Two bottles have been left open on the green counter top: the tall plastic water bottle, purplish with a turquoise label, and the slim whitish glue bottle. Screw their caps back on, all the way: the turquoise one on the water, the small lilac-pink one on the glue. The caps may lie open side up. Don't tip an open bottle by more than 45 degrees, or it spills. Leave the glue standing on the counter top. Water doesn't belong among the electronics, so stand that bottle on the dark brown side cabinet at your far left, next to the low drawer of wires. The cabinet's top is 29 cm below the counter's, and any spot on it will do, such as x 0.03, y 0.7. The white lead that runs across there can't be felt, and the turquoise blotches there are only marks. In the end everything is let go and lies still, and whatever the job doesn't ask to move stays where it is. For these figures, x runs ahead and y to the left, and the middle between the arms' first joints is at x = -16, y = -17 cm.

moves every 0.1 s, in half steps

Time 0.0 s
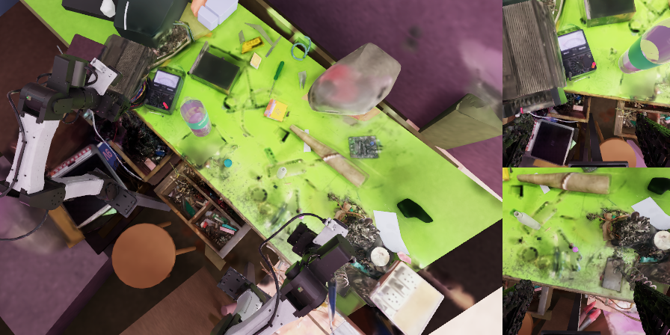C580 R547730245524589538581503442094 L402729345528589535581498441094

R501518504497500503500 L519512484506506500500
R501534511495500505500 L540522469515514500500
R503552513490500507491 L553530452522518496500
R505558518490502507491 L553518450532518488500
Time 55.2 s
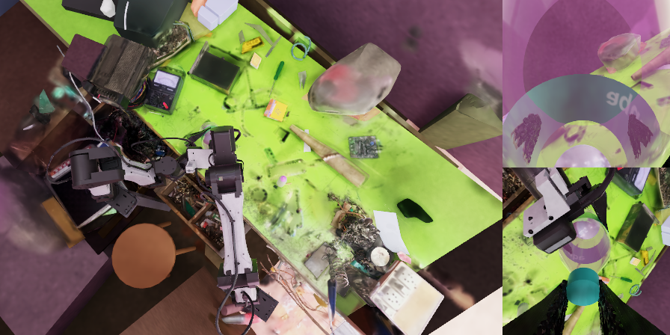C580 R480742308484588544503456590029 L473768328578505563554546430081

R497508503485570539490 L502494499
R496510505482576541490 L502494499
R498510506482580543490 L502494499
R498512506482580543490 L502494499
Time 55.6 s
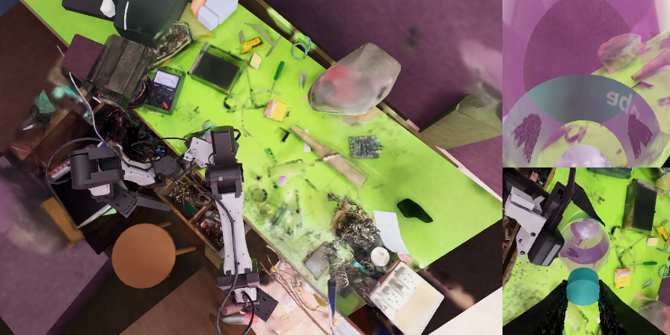C580 R480742308483588543541466585029 L473767328578504563554546430081

R500514508482580543490 L502496499
R500514508482580543490
R500516508482580543490
R500516508482580543490
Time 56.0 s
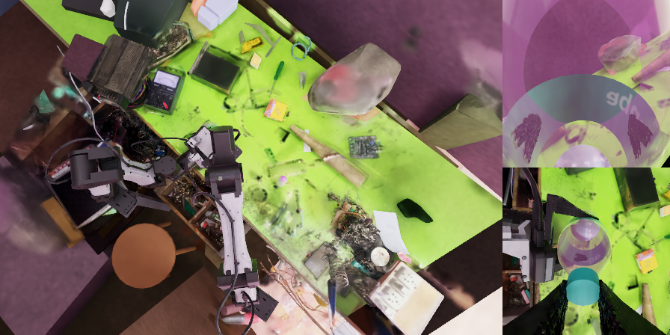C580 R478742308481588543574484566029 L473767328578504563554546430081

R500516508482580543490
R502516509482580543490
R502516509482582543490
R500514508482582543490
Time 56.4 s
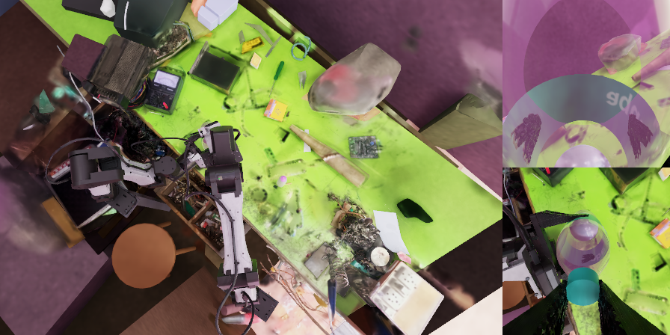C580 R477742308480588543593504535029 L473767328578504563554547430081

R500514508482582543490
R500516508482580543490
R499518510481580545490
R499518510481580545490
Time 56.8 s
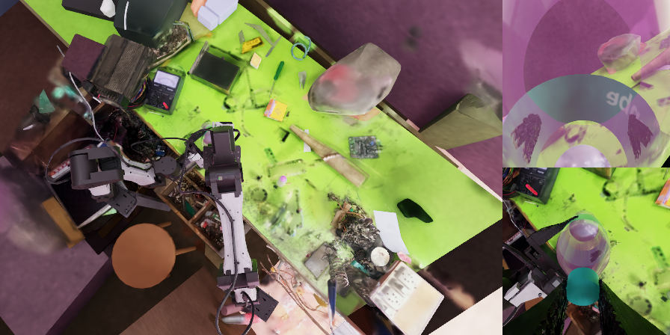C580 R477742308478588543597524499029 L473767328578505563554547430081

R499518510481582545490
R499518512481582545490
R499518512481584545490
R499516512481586547490
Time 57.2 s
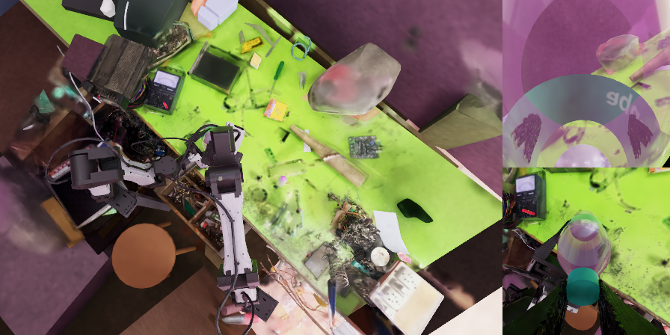C580 R476742308478587543587538468029 L474767327579505561552546428081

R498516514480590548490 L499496502
R500500500500500500490 L494494507503494497490
R500500500500500500490 L493492509503492497490
R500500500501494496490 L493492510503492497490
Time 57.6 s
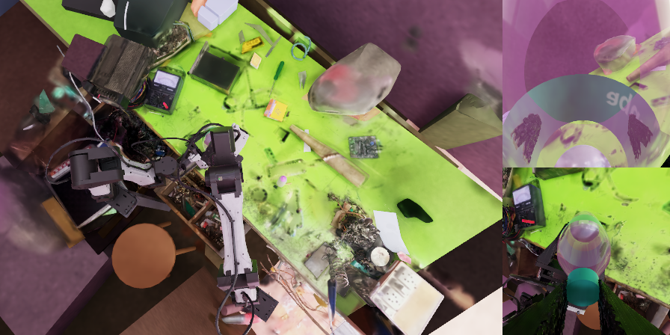C580 R476742309478587544580542457029 L474768327580505560552545428081

L493492509502494499490
L496494507502494499490
R498502499496512507490 L496494507503494497490
R498502499494526515490 L496494505
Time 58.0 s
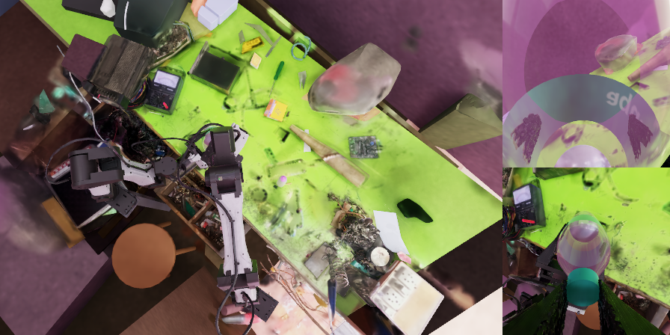C580 R476742309478587544580542457029 L474768327579505561553546428081

R500502500490538520490 L498494506
R501502498489548526490 L498494506
R500500500500500500490 L499494504
R500500500500500500490 L499494504
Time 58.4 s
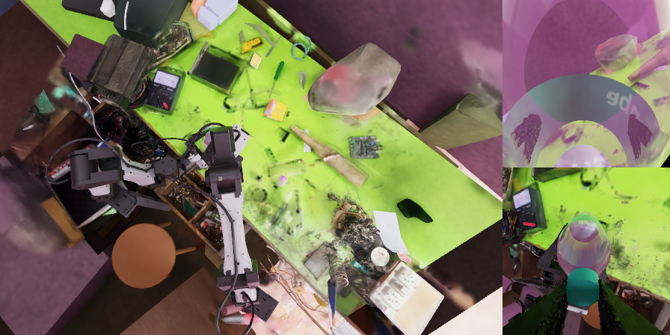C580 R476742309478587544578543454029 L474767327578505562553546429081

L498494506
L501494502
L502496501
L502496501
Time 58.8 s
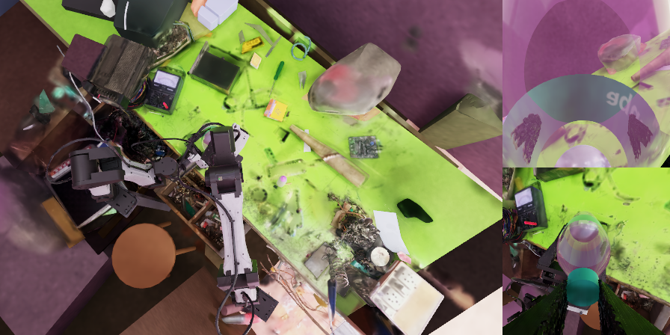C580 R476741309477587544579543456029 L473767327578504563554546430081

L502496501
L502496501
L502496501
R502502499498504499525 L502496501
